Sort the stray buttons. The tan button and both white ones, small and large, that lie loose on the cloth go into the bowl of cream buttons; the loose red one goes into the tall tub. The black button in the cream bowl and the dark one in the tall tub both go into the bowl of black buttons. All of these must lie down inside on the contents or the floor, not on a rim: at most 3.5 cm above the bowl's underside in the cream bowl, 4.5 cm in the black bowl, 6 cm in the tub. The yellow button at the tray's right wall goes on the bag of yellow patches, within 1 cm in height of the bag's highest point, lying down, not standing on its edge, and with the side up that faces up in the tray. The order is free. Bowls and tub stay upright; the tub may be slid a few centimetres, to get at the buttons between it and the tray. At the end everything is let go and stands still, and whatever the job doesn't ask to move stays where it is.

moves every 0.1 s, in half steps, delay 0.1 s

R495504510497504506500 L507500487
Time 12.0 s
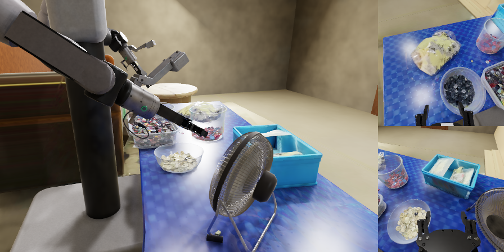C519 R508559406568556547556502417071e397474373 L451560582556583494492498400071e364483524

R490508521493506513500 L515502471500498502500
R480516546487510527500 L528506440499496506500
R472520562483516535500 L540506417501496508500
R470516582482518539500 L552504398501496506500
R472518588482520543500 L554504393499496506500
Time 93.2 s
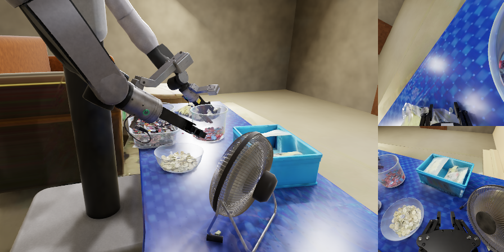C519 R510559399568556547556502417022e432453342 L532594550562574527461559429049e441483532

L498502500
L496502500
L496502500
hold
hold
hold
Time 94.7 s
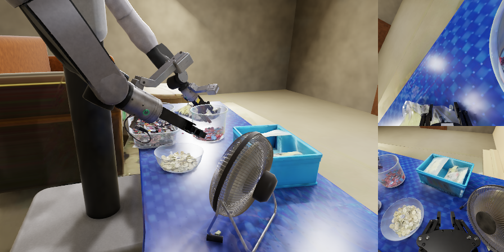C519 R510559399568556547556502417022e432453342 L531594552561575527461558429049e440482534

L514492519
L515492515
L513494511
L510494503
L510492499
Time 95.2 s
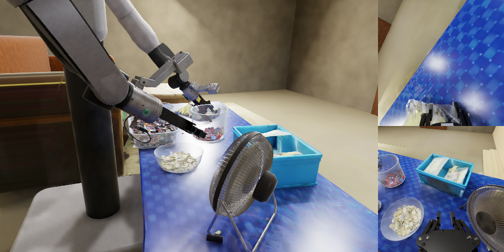C519 R510559399568556547556502417022e432453342 L532594555561575527461558428049e442482532

L508492499
L508492503
L508494503
L508494503
L510494499
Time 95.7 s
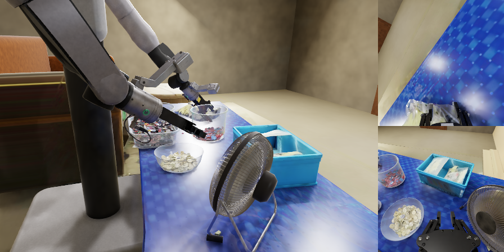C519 R510559399568556547556502417022e432453342 L532594555561575527461558429049e442482533

L510494499
L510494499
L508492501
L508492499
L508492501
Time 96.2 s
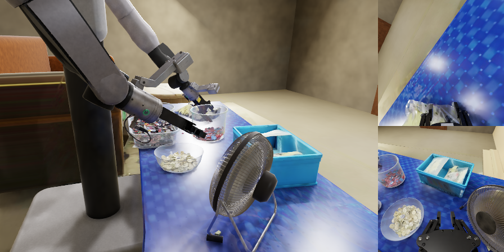C519 R510559399568556547556502417022e432453342 L532594555561575527461558428049e442482532

L508494501
L508494501
L508494501
L510494499
L510494499
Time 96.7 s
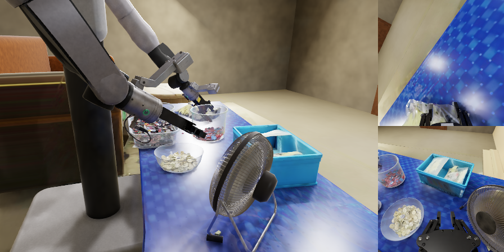C519 R510559399568556547556502417022e432453342 L532594555561575527461558429049e442482533

L508494499
L508492501
L508492501
L508494503
L508494501
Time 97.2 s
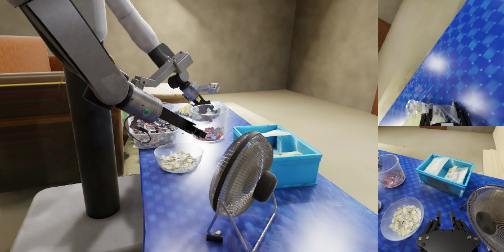C519 R510559399568556547556502417022e432453342 L532594555561575527461558429049e442482533

L510494499
L510494499
L508494499
L508492499
L508492501
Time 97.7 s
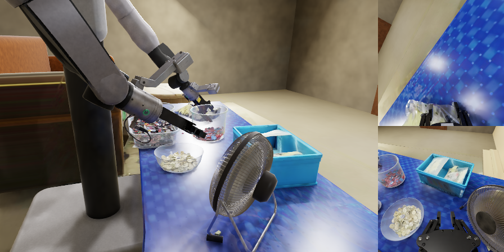C519 R510559399568556547556502417022e432453342 L532594555561575527461558428049e442482532

L508494503
L508494503
L510494499
L510494499
L508492499
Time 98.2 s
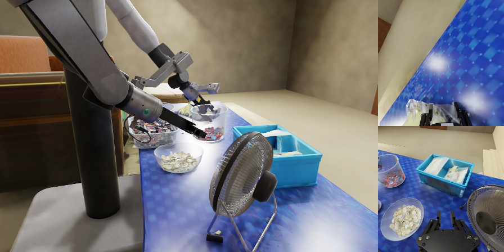C519 R510559399568556547556502417022e432453342 L532594555561575527461558429049e442482532

L508492501
L508494501
L508494501
L510494499
L510494499
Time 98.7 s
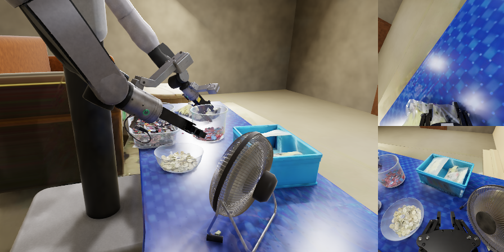C519 R510559399568556547556502417022e432453342 L532594555561575527461558429049e442482533

L508494499
L508492499
L508492501
L508494503
L508494503
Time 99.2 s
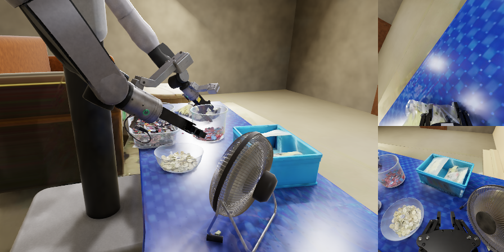C519 R510559399568556547556502417022e432453342 L532594555561575527461558429049e442482533

L510494499
L510494499
L508494499
L508492501
L508492501
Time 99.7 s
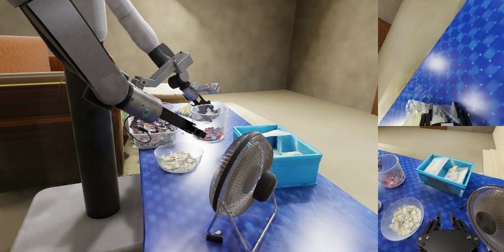C519 R510559399568556547556502417022e432453342 L532594555561575527461558428049e442482532

L508494501
L508494501
L510494501
L510494501
L508492499
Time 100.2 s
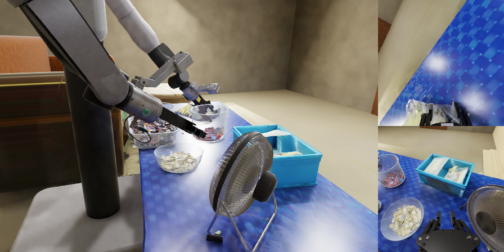C519 R510559399568556547556502417022e432453342 L532594555561575527461558429049e442482532

L508492499
L508494501
L508494501
L510494499
L510494499
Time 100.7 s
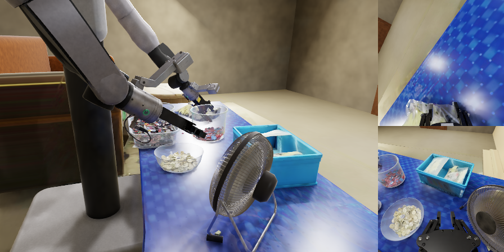C519 R510559399568556547556502417022e432453342 L532594555561575527461558429049e442482533

L508494499
L508492501
L508492501
L508494503
L508494501
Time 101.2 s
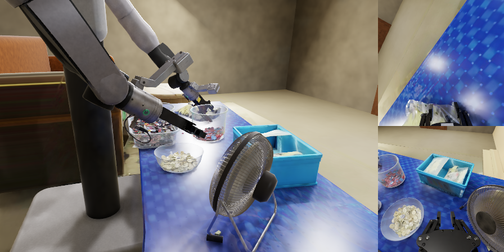C519 R510559399568556547556502417022e432453342 L532594555561575527461558428049e442482533

L510494499
L510494499
L508492499
L508492499
L508494503
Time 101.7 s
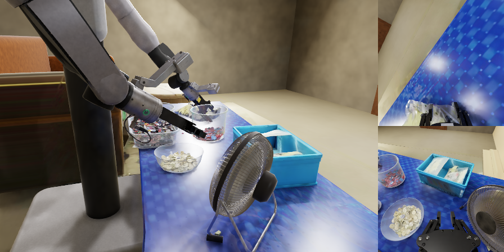C519 R510559399568556547556502417022e432453342 L532594555561575527461558429049e442482533

L508494503
L508494499
L508494499
L508494499
L508494499
L504490498
L502488498
L500486496
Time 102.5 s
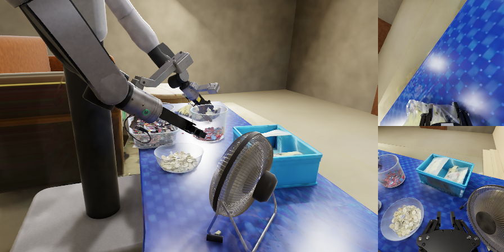C519 R510559399568556547556502417022e432453342 L532593555561574527461558429049e441482534

L503484492
L505488494
L506492499
L506494503
L508494503
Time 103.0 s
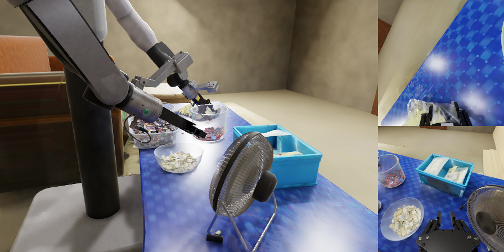C519 R510559399568556547556502417022e432453342 L531592554561575527460558429049e439481539

L508494503
L508494501
L508494501
L508494501
L506494501
L506494501
L506494503
L506496505
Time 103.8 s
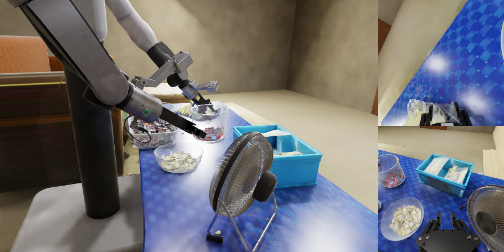C519 R510559399568556547556502417022e432453342 L531592554561574527461558429049e439481539

L506496503
L506494501
L506494499
L506496503
L506496505
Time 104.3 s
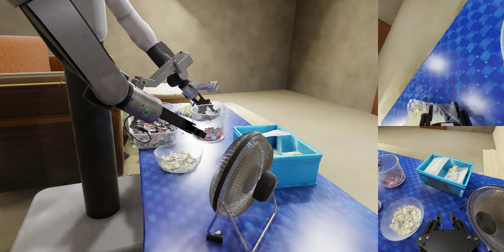C519 R510559399568556547556502417022e432453342 L531592553561574527461558429049e439481539

L506494503
L506494499
L506496501
L506496503
L506496503
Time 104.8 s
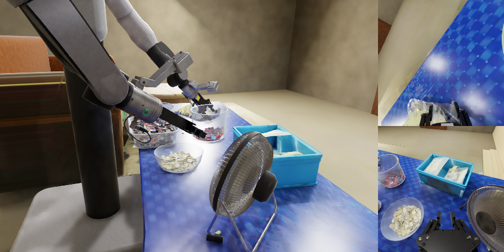C519 R510559399568556547556502417022e432453342 L531592554561574527461558429049e439481539

L506494501
L506494501
L506496501
L506496503
L506496503
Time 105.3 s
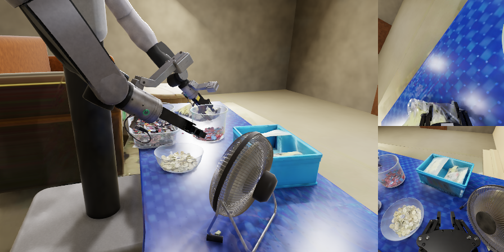C519 R510559399568556547556502417022e432453342 L531592554561574527461558429049e439481539

L506494501
L506494501
L506496501
L506496503
L506496503
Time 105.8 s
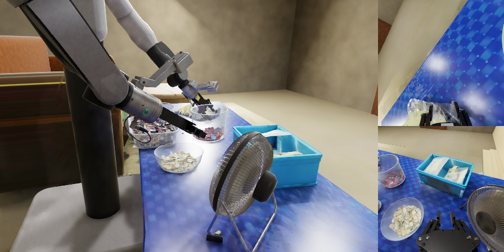C519 R510559399568556547556502417022e432453342 L531592554561574527461558429049e439481539

L506494501
L506494501
L506496501
L506496503
L506496503
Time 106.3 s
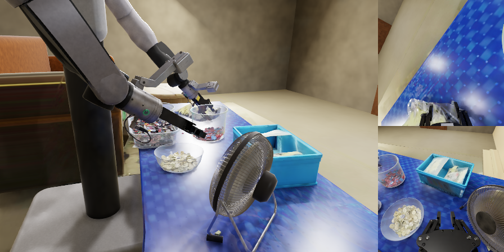C519 R510559399568556547556502417022e432453342 L531592554561574527461558429049e439481539

L506494501
L506494501
L506496501
L506496503
L506496503
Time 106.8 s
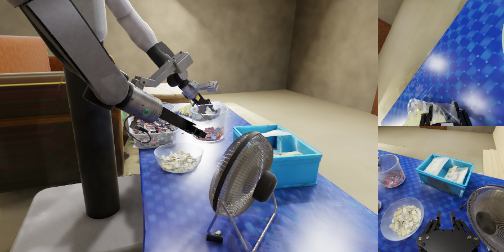C519 R510559399568556547556502417022e432453342 L531592554561574527461558429049e439481539

L506494501
L506494501
L506496501
L506496503
L506496503
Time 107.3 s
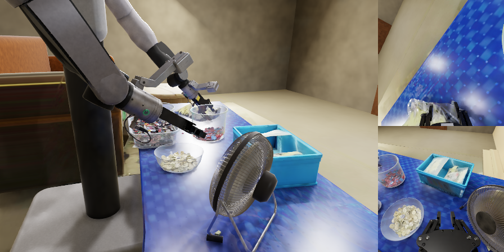C519 R510559399568556547556502417022e432453342 L531592554561574527461558429049e439481539

L506494501
L506494501
L506496501
L506496503
L506496503
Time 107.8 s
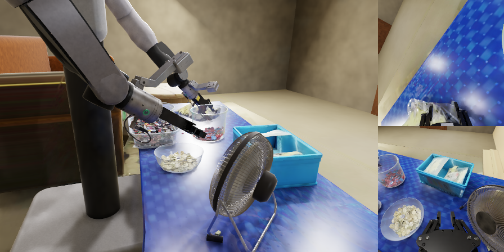C519 R510559399568556547556502417022e432453342 L531592554561574527461558429049e439481539

L506494501
L506494501
L506496501
L506496503
L506496503
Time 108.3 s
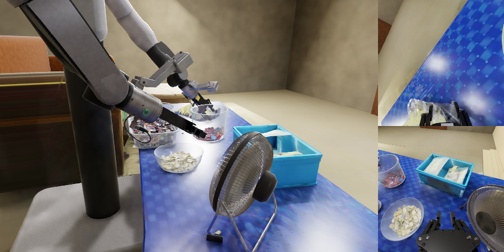C519 R510559399568556547556502417022e432453342 L531592554561574527461558429049e439481539

L506494501
L506494501
L506496501
L506496503
L506496503
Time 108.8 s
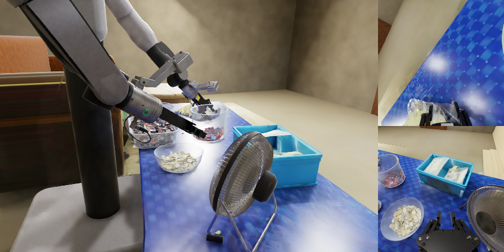C519 R510559399568556547556502417022e432453342 L531592554561574527461558429049e439481539

L506494501
L506494501
L506496501
L506496503
L506496503
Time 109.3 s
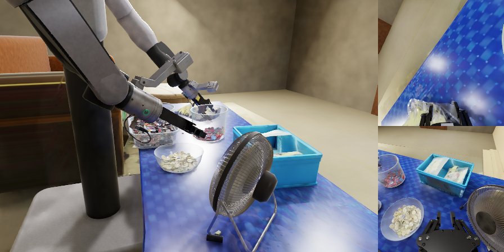C519 R510559399568556547556502417022e432453342 L531592554561574527461558429049e439481539

L506494501
L506494501
L506496501
L506496503
L506496503
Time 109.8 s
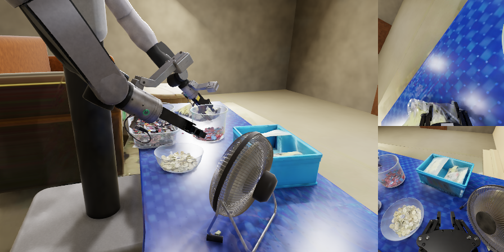C519 R510559399568556547556502417022e432453342 L531592554561574527461558429049e439481539

L506494501
L506494501
L506496503
L506496503
L506494501
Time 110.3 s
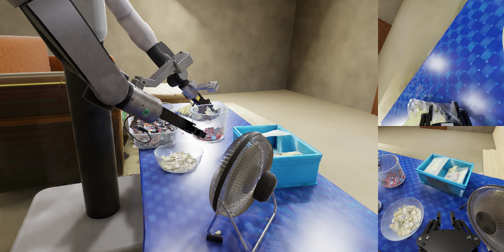C519 R510559399568556547556502417022e432453342 L531592554561574527461558429049e439481539

L506494499
L506496503
L506496505
L506496503
L506494499
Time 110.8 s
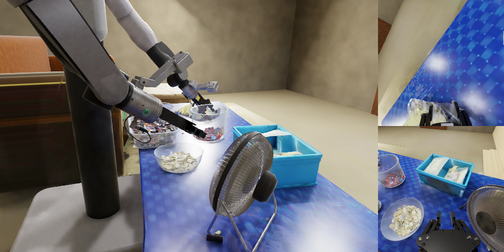C519 R510559399568556547556502417022e432453342 L531592554561574527461558429049e439481539

L506494499
L506496501
L506496505
L506496503
L506494501
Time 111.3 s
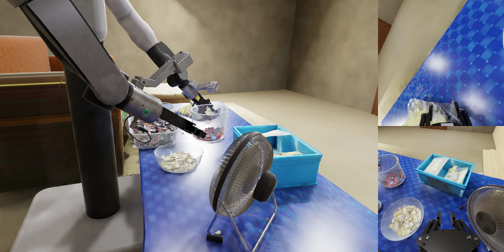C519 R510559399568556547556502417022e432453342 L531592554561574527461558429049e439481539

L506494501
L506496501
L506496503
L506496501
L506496501
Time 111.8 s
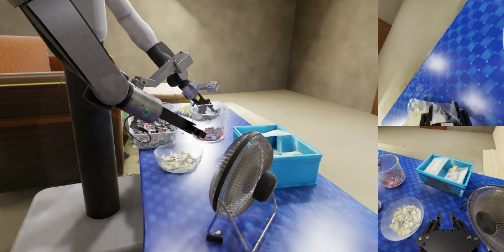C519 R510559399568556547556502417022e432453342 L531592554561574527461558429049e439481539

L506494501
L508496503
L509496507
L513496507
L514494505
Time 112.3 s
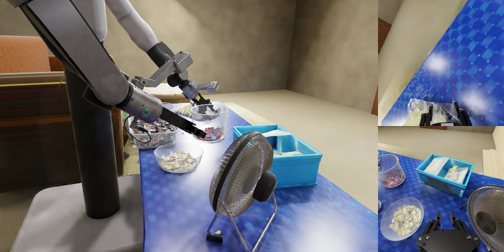C519 R510559399568556547556502417022e432453342 L532592555561574527461558429049e439481538

L514494505
L511496507
L512496505
L512496505
L512494503
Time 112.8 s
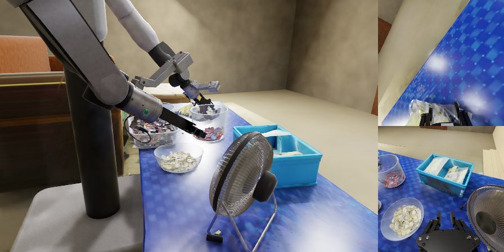C519 R510559399568556547556502417022e432453342 L533592556561574527461558428049e441481536

L508494503
L506496501
L506496501
L506496499
L506496499
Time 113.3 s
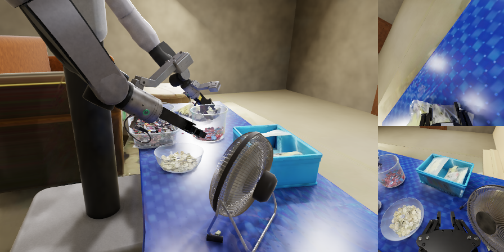C519 R510559399568556547556502417022e432453342 L534592557561574527461558428049e442481535

L506496499
L506496501
L506496499
L506496501
L506496501
L506496501
L506494499
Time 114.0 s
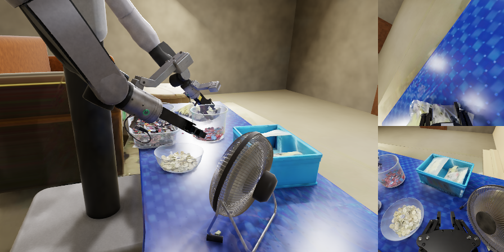C519 R510559399568556547556502417022e432453342 L534592557561574527461558428049e442481535

L506494499
L506496501
L506496503
L506494501
L506494501
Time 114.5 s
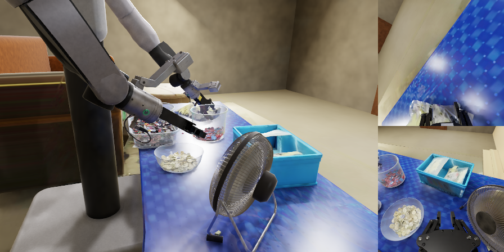C519 R510559399568556547556502417022e432453342 L534592556561574527461558428049e442481535

L506496503
L506496503
L506496501
L506494499
L506494499
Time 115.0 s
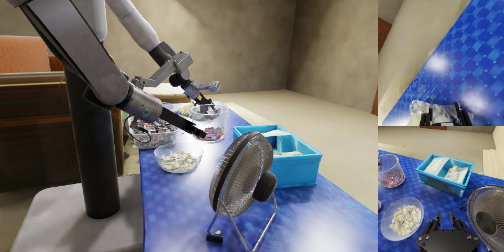C519 R510559399568556547556502417022e432453342 L534592556561574527461558428049e442481535

L506496501
L506496503
L506496501
L506494501
L506494501
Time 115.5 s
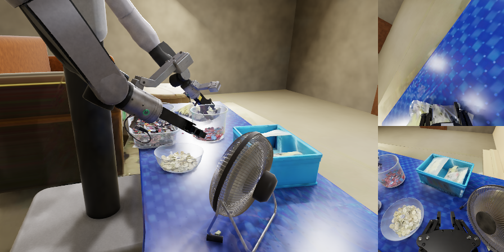C519 R510559399568556547556502417022e432453342 L534592556561574527461558428049e442481535

L504496502
L506496503
L506496503
L506496499
L506496499
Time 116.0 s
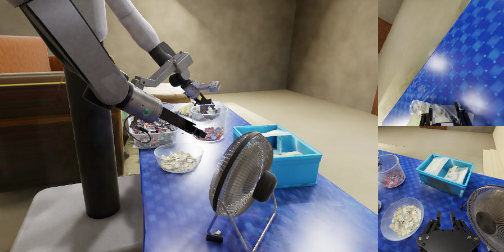C519 R510559399568556547556502417022e432453342 L534592557561574527461558428049e442481535

L506494499
L506494501
L506496503
L506496503
L506496501
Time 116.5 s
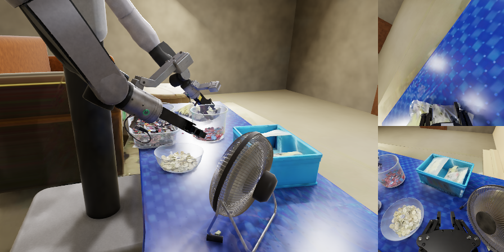C519 R510559399568556547556502417022e432453342 L534592557561574527461558428049e442481535

L506496499
L506496499
L506496499
L506496501
L504498500
L502500500
L502502498
